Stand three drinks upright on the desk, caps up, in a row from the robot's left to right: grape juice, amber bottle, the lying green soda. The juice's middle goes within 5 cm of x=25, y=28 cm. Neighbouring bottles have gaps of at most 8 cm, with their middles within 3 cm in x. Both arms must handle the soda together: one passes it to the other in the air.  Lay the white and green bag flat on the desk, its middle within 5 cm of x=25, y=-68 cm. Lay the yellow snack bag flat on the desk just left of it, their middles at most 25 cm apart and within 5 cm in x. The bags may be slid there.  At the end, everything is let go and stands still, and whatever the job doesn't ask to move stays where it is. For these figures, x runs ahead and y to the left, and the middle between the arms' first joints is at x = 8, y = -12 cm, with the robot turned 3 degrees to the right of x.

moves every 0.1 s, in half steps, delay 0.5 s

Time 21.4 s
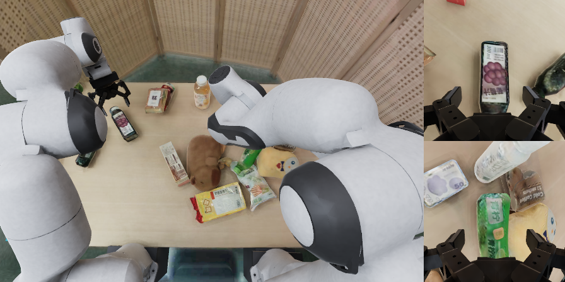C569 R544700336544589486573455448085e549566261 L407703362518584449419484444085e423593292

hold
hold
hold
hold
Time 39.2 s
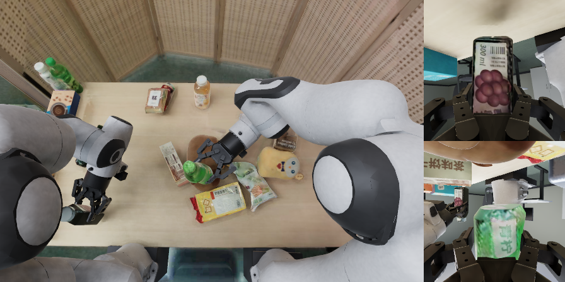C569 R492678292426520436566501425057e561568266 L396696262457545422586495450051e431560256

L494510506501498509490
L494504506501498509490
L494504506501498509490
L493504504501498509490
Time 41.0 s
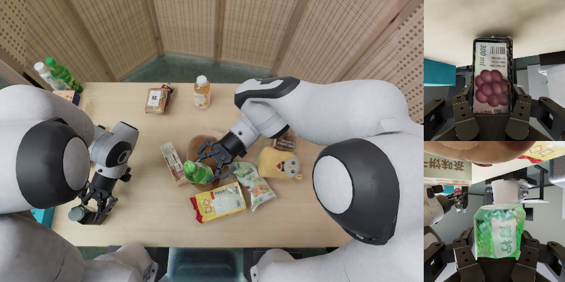C569 R492678292426520436566501425057e561568266 L396704262456541420588499452051e433566268

L497496499
L497494499
L497494499
L498494501
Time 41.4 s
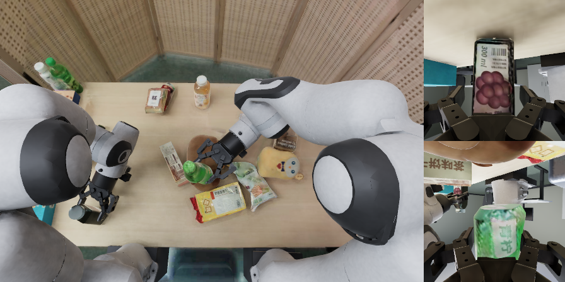C569 R492678292426520436566501425057e561568266 L396705263456541420588499452077e433567269

L498494501
L498494501
L511482524
L525470548
L548450579
L571434599
L595416598505494497500
L609402591506492494500
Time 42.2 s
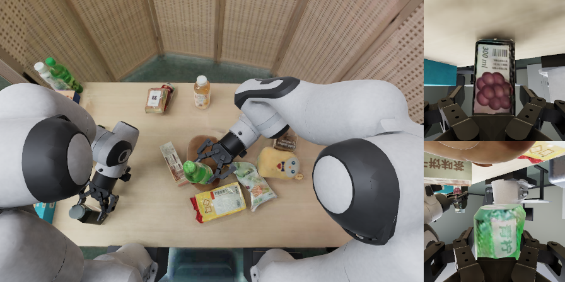C569 R492678292426520436566501425057e561568266 L396705263456540420588500452077e433568270

L618392568512480492500
L622386549517470493500
L622384531522462493500
L623382521526458495500
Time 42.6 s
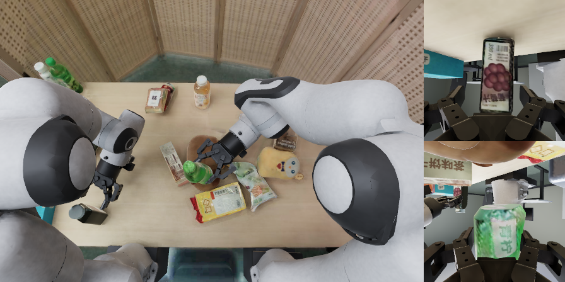C569 R492678292426520436566501425057e561568266 L401698274454539420587502451077e434567269

L625384517526456495500
L628386515526454495500
L630388519526454495500
L633392522527454497500
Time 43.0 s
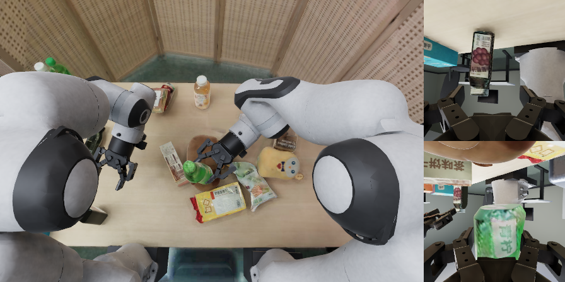C569 R491678292426520436566501425057e561568266 L417683286462543418591505460077e437563263

L634394524527454497500
L635394525525456498500
L635394525526454495500
L635394525526454495500
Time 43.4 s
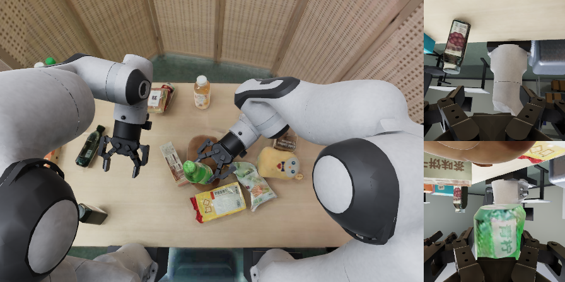C569 R491678292426520436566501425057e561568266 L437663290483554418599509485077e436558250

L629400520527452497495
L625404515527452497495
L614420505528450495495
L604434500530450494500
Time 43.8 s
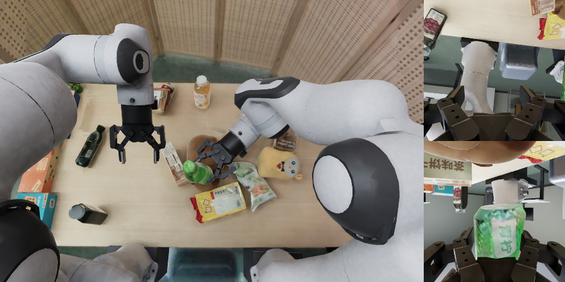C569 R491678292426520436566501425057e561568266 L456648295501565424599511510077e436555240

L580462490528452495500
L560488482527454494500
L536504478520468494500
L522508478512480492500
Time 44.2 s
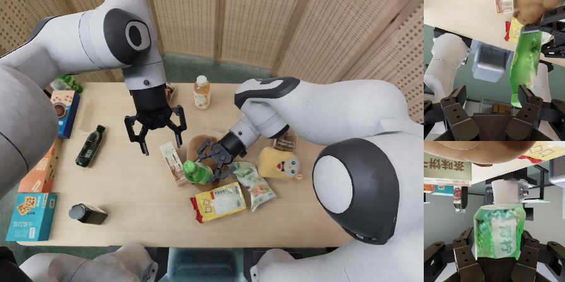C569 R491678292426520436566501425057e561568266 L474633298517574435593509535072e435553231

L513506484506488491500
L513504491504492492500
L514504496503494491500
L515502497503494491500
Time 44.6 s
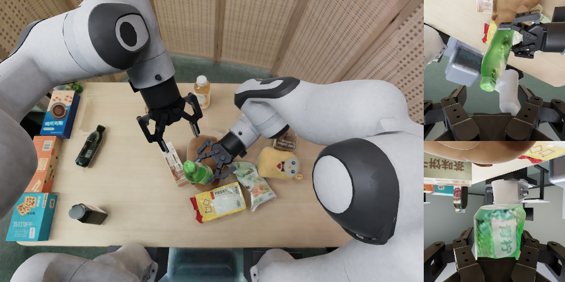C569 R491678292426520436566501425057e561568266 L483628299528581448585505553072e433553221

L509500496503496493500
L504498495
L501496494
L501496497
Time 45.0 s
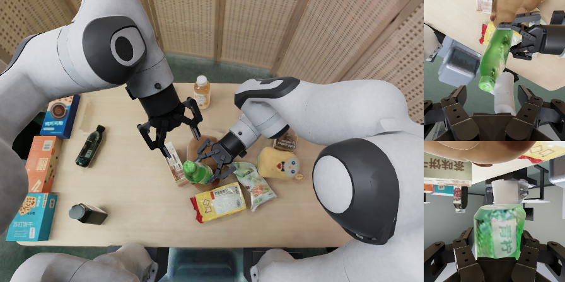C569 R491678292426520436566501425057e561568266 L484629297530582452582503557072e432553216

hold
hold
hold
hold
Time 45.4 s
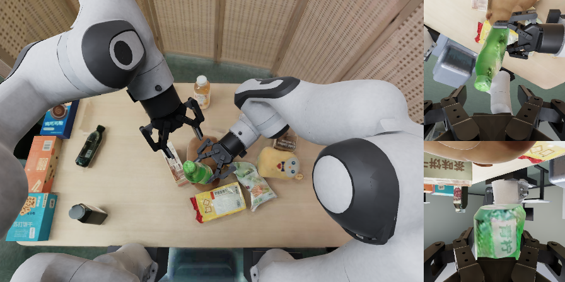C569 R491678292426520436566501425057e561568266 L485629297533582453581501559072e432553215

hold
L499502503
L499502503
L499502503
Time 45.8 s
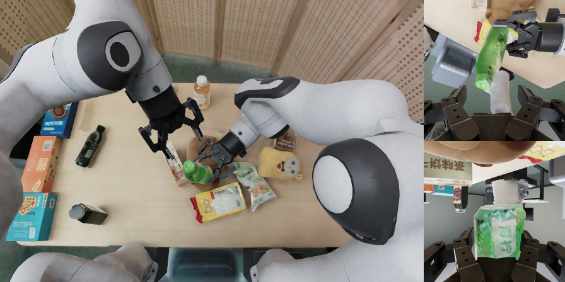C569 R491678292426520436566501425057e561568266 L485628296534582454581500559072e431553213

L499502503
hold
hold
hold
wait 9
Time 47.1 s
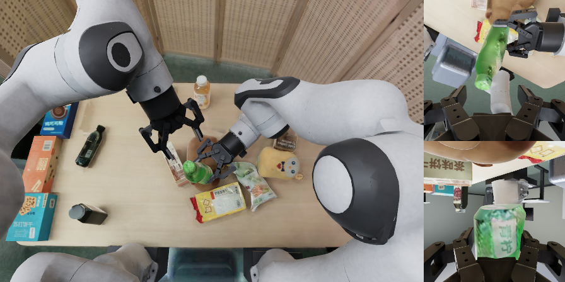C569 R491678292426520436566501425057e561568266 L485629296534582453581500559072e431553214

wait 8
R490502492494500506490 L497520478
R483502485488500511490 L495538457
R473502475481500518490 L502558441
R468502466476500526490 L510572433
R466500467477500527490 L516566434
R468500471477500527490 L519554442506498498500
R478496481485498520490 L513532455506496498500
R487492492490498514490 L508514468505496497500
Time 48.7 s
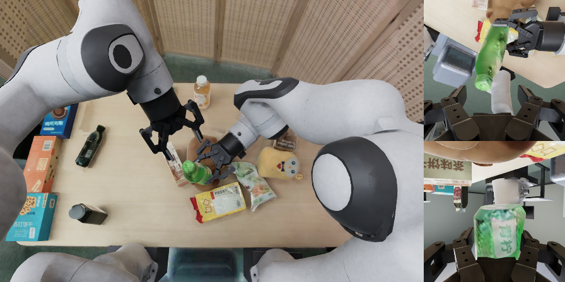C569 R490678291426517436565500424057e561569268 L485631295533581452581501558072e432553214

R494488499496498508490 L504502478505496497500
R498486501 L505498482505496497500
R499484498 L505498482505496497460
R499484496 L505500482505496497460
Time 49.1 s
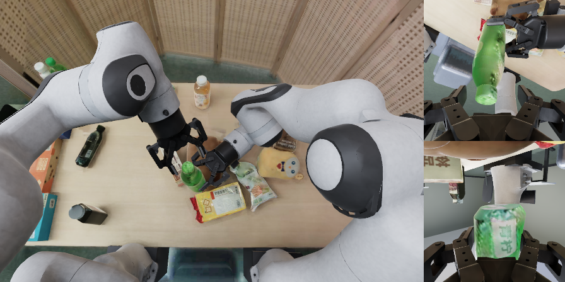C569 R485680286424500435565498424057e562575274 L487642288532581451582503557072e431553212

R499488496 L503500483506496498460
R499492496 L501500487504498499460
R503494498 L499500491503498501461
R503496498 L501500497500498500469
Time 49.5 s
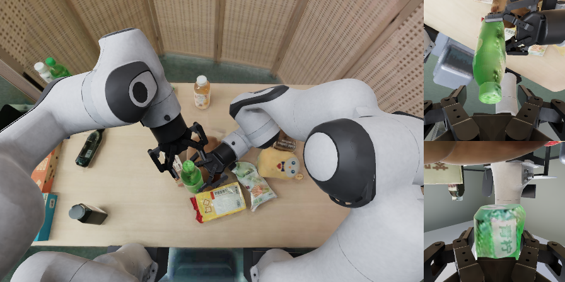C569 R485680286424498435565499424057e563578277 L487642288532581451582502557070e431553210

R504496499 L502502499498498501469
R504496499 L501502502497498499469
R504496499
R504498499
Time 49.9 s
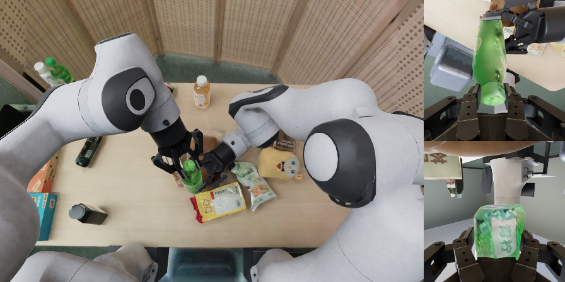C569 R484679286425496434566500425057e563578277 L488642286533582453581500558031e430554207

R503498498
hold
R502498499499500498527
R502498499499500498527
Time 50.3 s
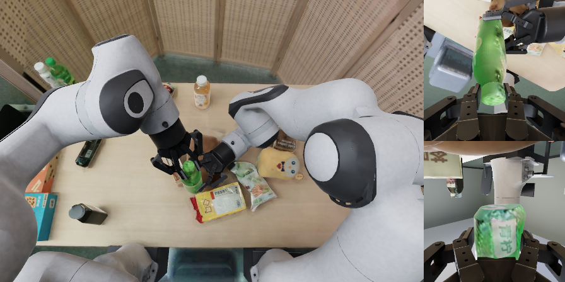C569 R484679286425496434566500425057e563578277 L488642286534582454581499559031e430554206

R502498499499500498527
R500502500501500497521
R497512499504502495509 L501492509
R495516496 L503486512
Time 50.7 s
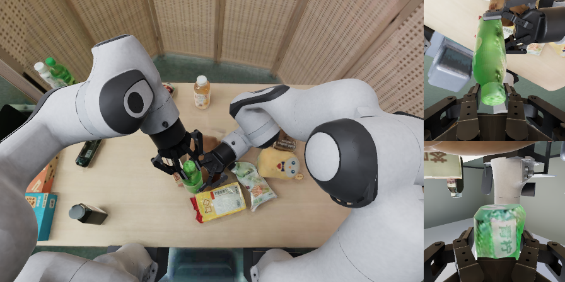C569 R485679286425496434566500425057e563578277 L488642285535582454581499559031e430554206

R495518496 L503484512
R495518496 L502486511
R496512498 L503490508
R496508501 L499494503
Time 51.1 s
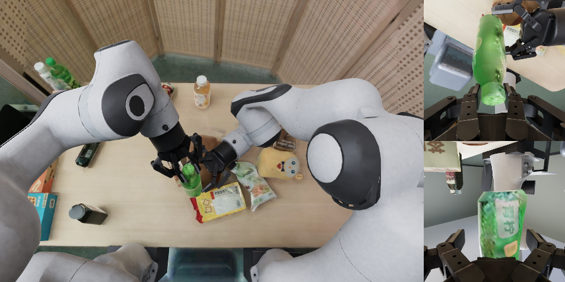C569 R485676286425495434566499425085e563577276 L487644284534581453581501559031e430554206

R496504501
R496504501
R520504515509494499500 L480502485498506501490
R543506532515488497500 L461502471498512501490
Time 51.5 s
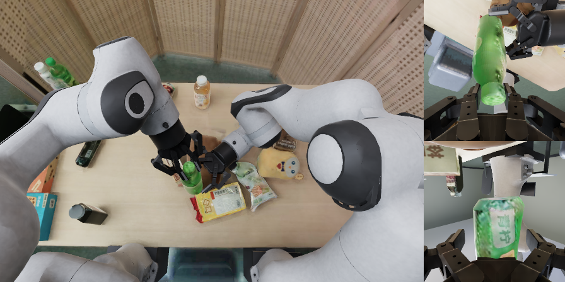C569 R485678285424497435565499424085e563577275 L488642286535582454581499559031e430554206

R578510544528478491500 L432506456498526501490
R607514551540468485500 L411510446502538499490
R625514546548462482500 L397516439503546498490
R631512537550460481500 L392520433505552497490
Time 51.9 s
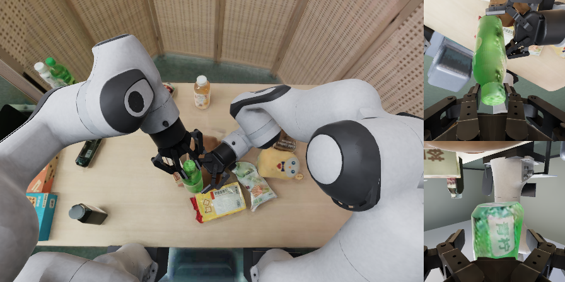C569 R485678285424497435565499424085e563576275 L488642286535582454581499559031e430554206

R625514522552460480488 L393528430505554497490
R622520512550458478488 L398534431505556497490
R615526503550458478475 L405546434505558497490
R610528496550458478485 L412556436505558497490
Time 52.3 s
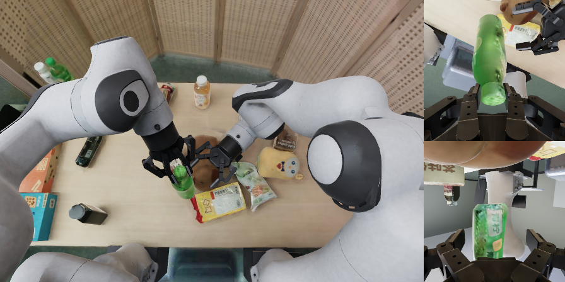C569 R493681290431510428572504431085e563575274 L480643282527581448587502549031e430554206

R606532486550458478472 L423566439505558497490
R605534480552458477485 L432572445505556497490
R605538478551458475469 L447576454507552496490
R606540475551456475480 L460576462507548496490
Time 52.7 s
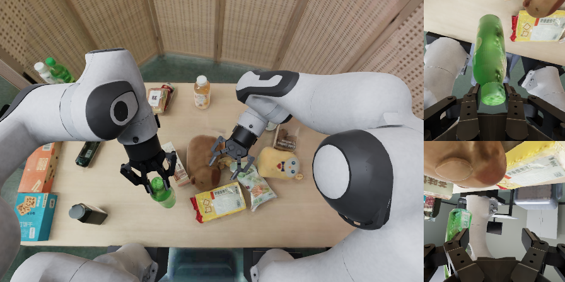C569 R510684295448536423585511448072e562570268 L465647275513581442597502524031e429555203

R601548475551456475483 L471570471507540496490
R598554478551458475500 L480564477506534498490
R579560481544462480500 L484554484506524498490
R564560484537466483500 L488548489504518499490
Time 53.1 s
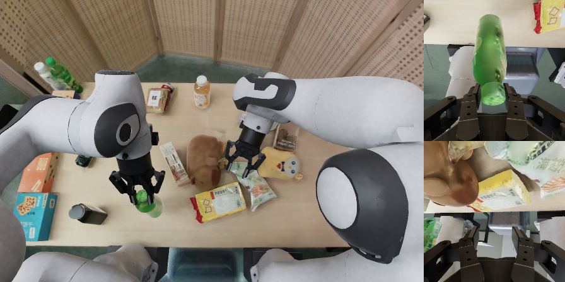C569 R523689295468560427594512468045e560564260 L454656268498580440600501498031e428555202

R544554487523476487500 L490544492503514501490
R530548492512484492500 L491542494502512499490
R522540497504490495500 L491540494500512500490
R519538504501494497500 L491538494500512500490
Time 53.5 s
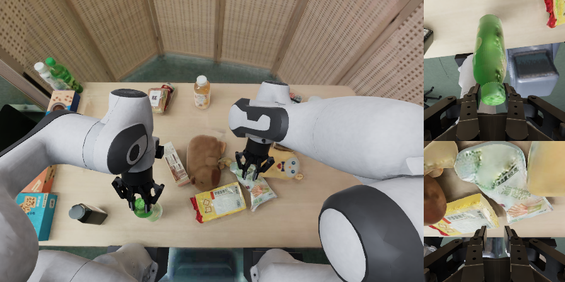C569 R537699293491583444600505492026e557559250 L451666265489581443598500482031e427555202

R518538505 L490534492500510500490
R516540506 L492532491501510502490
R515534504496496498500 L492526491501510502490
R515526504498496497500 L492520491501510502490
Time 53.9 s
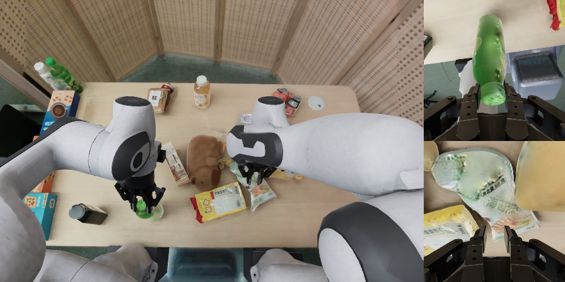C569 R540706291499588452600501500026e555558247 L451670265489582444598500480031e427555203

R513518506498496497500 L493514493500510500490
R514514507498496497500 L493512493502510499490
R514512507498496497500 L491512494503510501490
R514512507498496497500 L493510493503510501490
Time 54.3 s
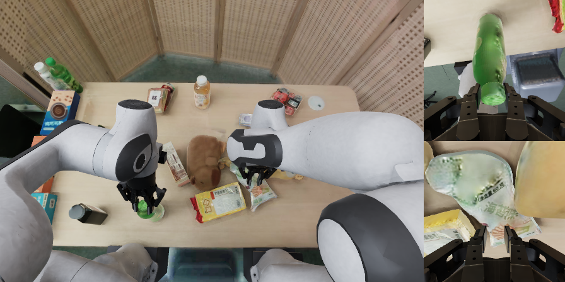C569 R540709291499588453600501500026e556559249 L451673265489582443598500480031e428554206

R510512508 L496508493500506500490
R506510508 L497504495
R502508506 L497504495
R501506504 L497504495
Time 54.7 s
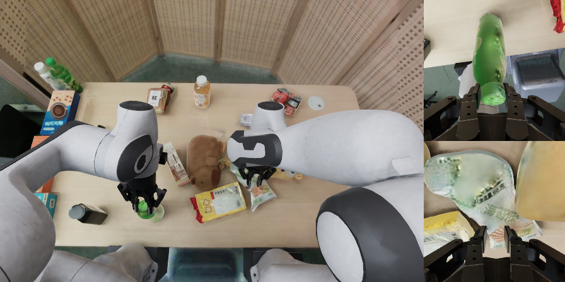C569 R541710291499588453600502501026e556559251 L450674265488582443598500479031e428554206

R501506504 L497504495
R501504504 L497504495
R501504504 L497504495
R501504504 L497504495
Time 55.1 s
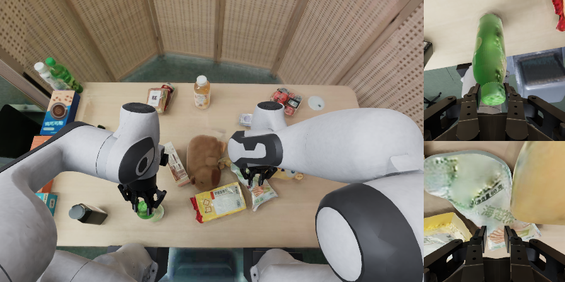C569 R542711291501588453600501502026e556560251 L450675264486582444597500476031e428554206

R501504504 L497504495
R501504504 L498504497
R501504502 L498504497
R498504479 L498504497500500500526
R496504455 L498504497500500500526
R505504417 L498504497500500500526
R515504382 L499502498502500499518
R542502361 L506476523502496499512
R565502353 L511452545502494499506
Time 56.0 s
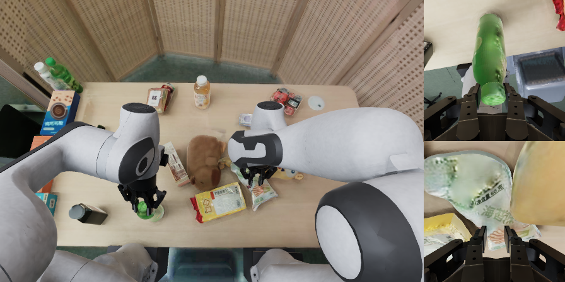C569 R542711291501588453600501503026e556560251 L450675264486582444597500476031e428554206

R591502367 L517434583501476497513
R612502384 L521424611496460498507
R627502410 L524432640491444497513
R635502429 L532448659485436496507
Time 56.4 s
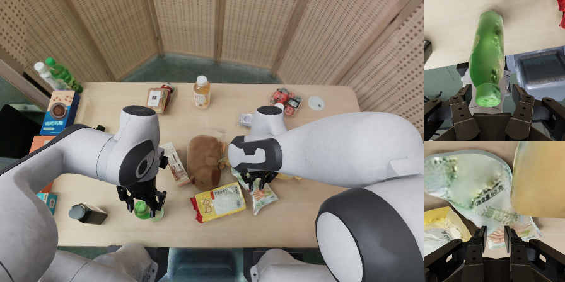C569 R544711284502588452600499503026e556558248 L449676263486581443597500475057e428554206

R636502448 L538470672481432493512
R632502460 L541484680479432495506
R628502472 L546492683477432494508
R626502480 L549494684477432494500
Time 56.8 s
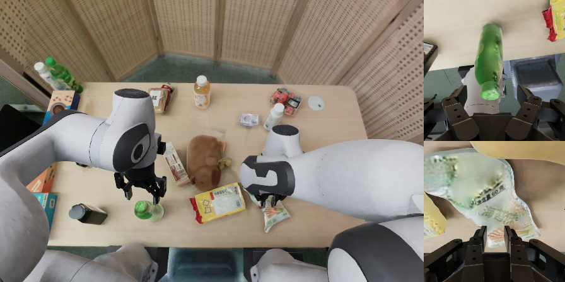C569 R555711271502587452600499502026e557555240 L451668273492584446599500484070e429554209

R627502492 L550494683478432493500
R626504502 L550494683481432493500
R626508509 L552496682483434492500
R627510514 L552498682483436492500
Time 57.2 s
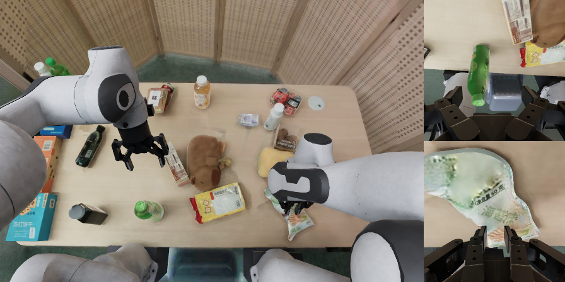C569 R578711265502587451600499502026e562555236 L455662299515583446598496520083e432553228

R628510515 L552502682484440491500
R630508514 L552508682486442493500
R631508509 L551514685486442493500
R631506501 L553520686487442492500
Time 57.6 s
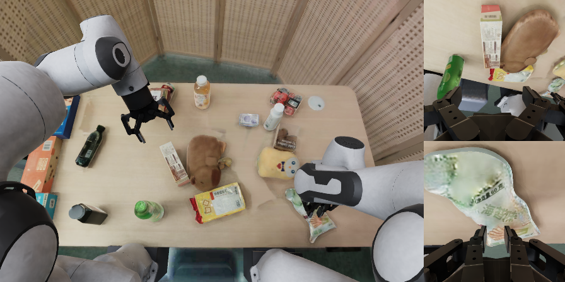C569 R597710264502588453600498502026e568556237 L462662324535579450585495552085e434557249

R624506491 L550524683489444491500
R616506487 L549528677490444492500
R596506486 L544530659490446492500
R579504485 L542530642490446492500
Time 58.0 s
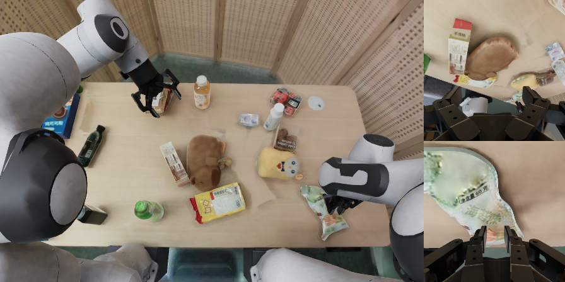C569 R614711266502588453600499501026e575558241 L468662345549577458569496572085e435563263

R548504489 L540528610490448492500
R524504493 L538526583492450491500
R508502497 L532518551493464493500
L523508530493478493500
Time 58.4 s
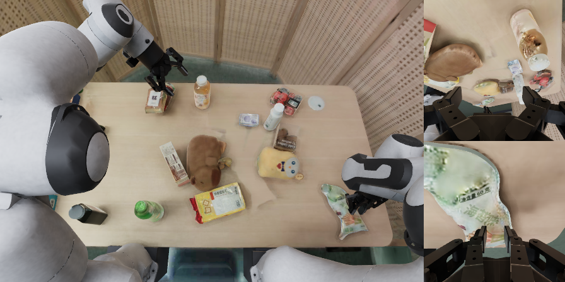C569 R633711266502588453600498501026e581561245 L475665369560575472546497589085e437572275

L516502516496488493500
L512500514496492493500
L509500513496492493500
L509500513496492493500
